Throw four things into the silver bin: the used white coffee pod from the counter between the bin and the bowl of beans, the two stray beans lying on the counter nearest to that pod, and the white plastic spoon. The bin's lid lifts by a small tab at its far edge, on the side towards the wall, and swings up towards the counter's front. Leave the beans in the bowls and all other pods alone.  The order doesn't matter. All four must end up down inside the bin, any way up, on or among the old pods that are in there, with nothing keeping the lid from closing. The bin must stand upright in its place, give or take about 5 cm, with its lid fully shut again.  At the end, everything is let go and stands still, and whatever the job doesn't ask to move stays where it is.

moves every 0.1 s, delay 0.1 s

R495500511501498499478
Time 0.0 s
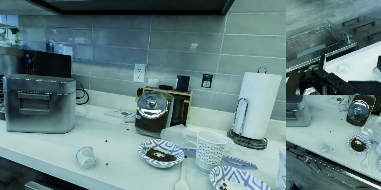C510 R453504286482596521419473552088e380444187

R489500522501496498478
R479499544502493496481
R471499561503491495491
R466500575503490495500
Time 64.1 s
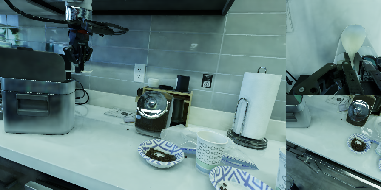C510 R428513404497599516473515405015e416439275

R423491503492476486490
R428497502492478486490
R433502502493479486490
R457519504495485489490
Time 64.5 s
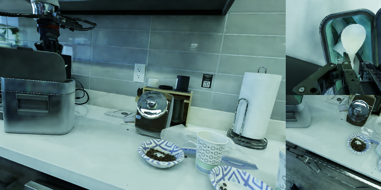C510 R402513404507599509500509400015e410441278

R478534506496490492490
R501540506498496495490
R512540507499499497490
R514531507
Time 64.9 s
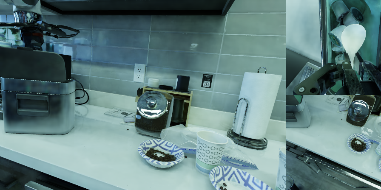C510 R395525404511599505509504401015e407444283

R513522505502500497490
R511509504502500497490
R509500503502500497490
R508495503502501497490
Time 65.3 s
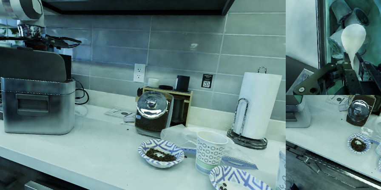C510 R396532404511599504510503401015e408445285

R508493504502501497490
R508493504502501497490
R507493504502501497490
R506494503502501498490
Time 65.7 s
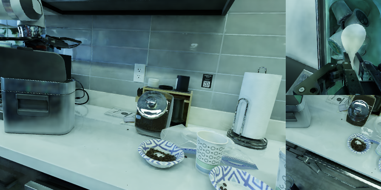C510 R397532405512599505510504401015e408445284

R504494502
R502495501
R500496500
R499498500
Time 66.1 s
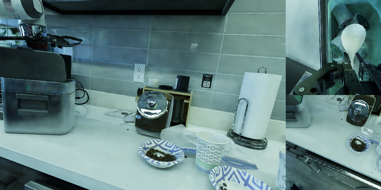C510 R398530405513599506510505401015e408445284

hold
hold
hold
hold
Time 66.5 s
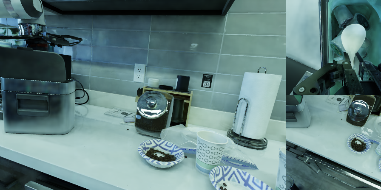C510 R398530405513599507509506401015e408445284

hold
hold
hold
R500501499500500500514
R500501499500500500514
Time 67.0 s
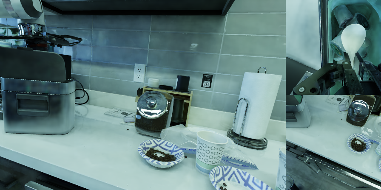C510 R398530405513599507509506401015e408445284

R499491498500500500514
R497480498500500500505
R495458496500501501500
R492439493500503502500
